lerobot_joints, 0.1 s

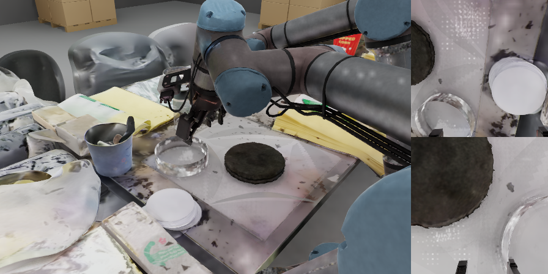R joints 94 -68 92 -113 -88 25, 596 -83 129, -3 4 -100, 34 94 2, 42. L joints 60 -119 125 -120 -89 -38, 403 201 290, 36 -18 -91, -11 96 -24, 88. Camera -55 676 669, 58 -63 -52, -73 -68 1
{"right_j1.pos": 94.5, "right_j2.pos": -67.6, "right_j3.pos": 92.2, "right_j4.pos": -112.6, "right_j5.pos": -87.5, "right_j6.pos": 25.2, "right_grip.pos": 47, "left_j1.pos": 59.9, "left_j2.pos": -118.5, "left_j3.pos": 125.3, "left_j4.pos": -120.4, "left_j5.pos": -88.9, "left_j6.pos": -38.3, "left_grip.pos": 100}

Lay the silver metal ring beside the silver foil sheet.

{"right_j1.pos": 97.7, "right_j2.pos": -61.8, "right_j3.pos": 89.5, "right_j4.pos": -117.2, "right_j5.pos": -89.8, "right_j6.pos": 18.2, "right_grip.pos": 41, "left_j1.pos": 64.7, "left_j2.pos": -125.2, "left_j3.pos": 119.4, "left_j4.pos": -107.0, "left_j5.pos": -80.4, "left_j6.pos": -26.1, "left_grip.pos": 100}
